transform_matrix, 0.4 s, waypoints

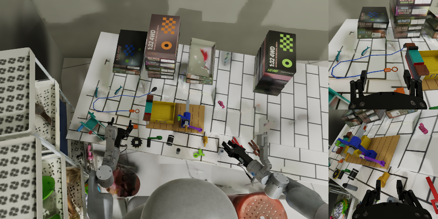R 375 -233 106, 72 53 -44, 28 -81 -52, 29. L 459 229 125, 96 -13 -27, -13 -99 0, 69. Camera 68 54 1236, 38 -1 -93, 2 -100 2
right matrix: 0.630 0.283 0.723 0.375 -0.249 -0.808 0.534 -0.233 0.735 -0.517 -0.439 0.106; gripper: 0.029
left matrix: 0.264 -0.131 0.955 0.459 -0.034 -0.991 -0.127 0.229 0.964 0.001 -0.266 0.125; gripper: 0.069

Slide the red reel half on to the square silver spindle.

right matrix: 0.586 0.434 0.684 0.355 0.201 -0.896 0.396 -0.304 0.785 -0.094 -0.613 0.078; gripper: 0.030
